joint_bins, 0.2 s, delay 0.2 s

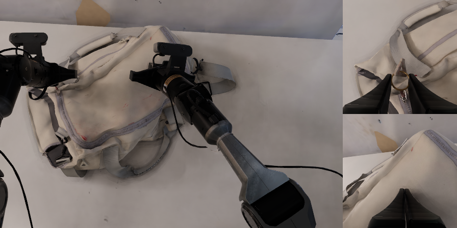R joints 36 135 -117 0 20 30, 542 81 147, 68 47 -56, 26 -87 -41, 0. L joints 3 114 -94 -4 47 3, 500 332 147, 47 2 -88, 7 -100 1, 24. Camera 84 -1 895, 41 3 -91, 8 -100 0

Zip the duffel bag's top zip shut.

128 128 127 128 129 128 0 128 118 133 128 134 128 130
